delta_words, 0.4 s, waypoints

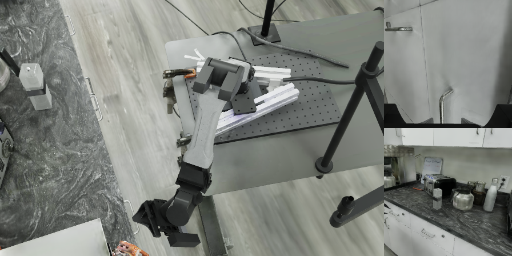R -138 1234 504, -68 68 -27, -65 -73 -23, 42. Camera 1334, 0 84 54, 100 0 0

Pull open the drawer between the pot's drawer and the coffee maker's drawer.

R left 4 down 14 away 4 tipaway 2 close 1
